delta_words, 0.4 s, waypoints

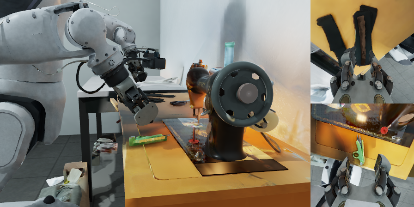R -27 149 592, 51 83 23, 43 -1 -90, 76. L -81 122 1272, 32 92 -22, -56 0 -83, 36. Camera 222, 0 19 98, 100 0 0

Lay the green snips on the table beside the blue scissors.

R left 9 down 11 away 16 tipleft 2 close 4 L right 1 up 1 tipaway 0 close 1
